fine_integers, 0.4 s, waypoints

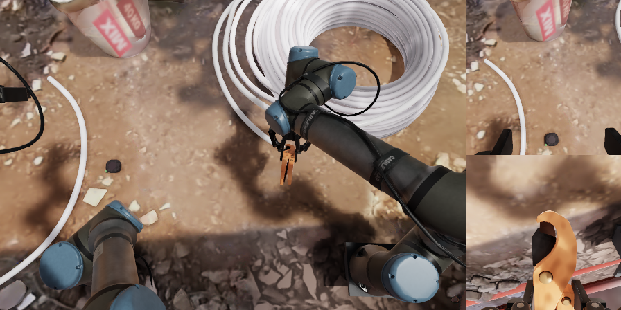R 330 -158 284, -69 0 -72, -15 -98 14, 37. L 374 507 582, 49 2 -87, 1 -100 -1, 87. Camera 83 -1 1155, 27 2 -96, 3 -100 -1
32982,-15804,28446,28287,-2929,-11345,3743,37369,50705,58232,-30262,-132,-7879,8717

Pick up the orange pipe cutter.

32210,219,27492,27094,-4267,-13292,43,37369,50706,58233,-30261,-133,-7878,8717
